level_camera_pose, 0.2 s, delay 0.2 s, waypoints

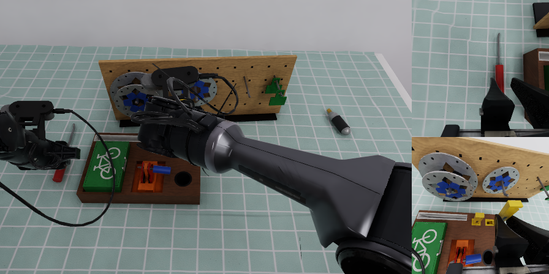R -22 427 387, 8 70 71, 99 -14 3, 17. L -299 512 347, -2 89 45, 100 0 4, 36. Camera 551, 2 78 63, 100 -3 0
R494607347508570571599486503017 L425628337498589545600500504036

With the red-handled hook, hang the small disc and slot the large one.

R493609348504568573600492502000
